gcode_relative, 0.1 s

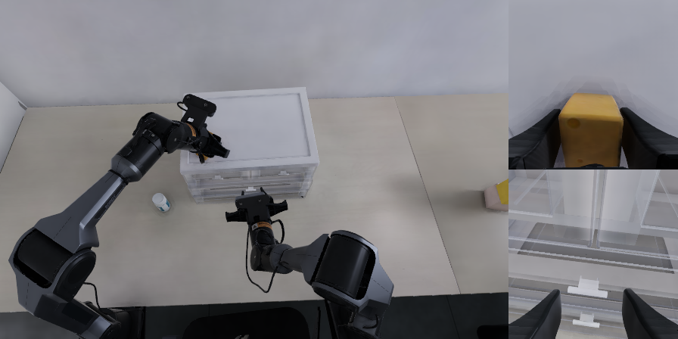R 313 -57 105, 89 10 -44, 14 -99 5, 45. L 405 48 244, 44 -27 -86, -53 -85 -1, 42. Camera -4 -49 888, 45 -2 -89, -4 -100 0

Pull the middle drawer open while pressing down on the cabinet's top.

T1 G91 G1 X0.3 Y1.3 Z0.0 A0.1 B0.1 C-0.1 S0.0
T2 G91 G1 X0.2 Y0.1 Z-1.1 A0.0 B0.0 C0.0 S44.1
